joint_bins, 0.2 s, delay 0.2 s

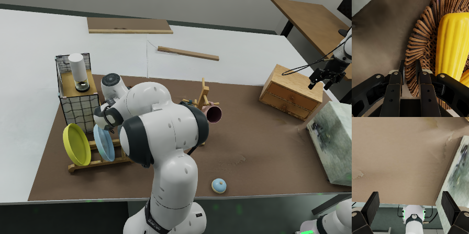R joints 0 -4 2 -91 2 85 0, 512 -344 368, -4 2 -100, 5 -100 -2, 87. L joints 8 10 6 -128 -22 148 -33, 573 541 37, 25 -10 -96, 89 -38 27, 21. Camera -212 522 966, 64 -21 -74, -11 -98 18

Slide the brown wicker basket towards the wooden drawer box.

131 132 130 124 136 139 136 124 127 134 124 137 129 123 133 0
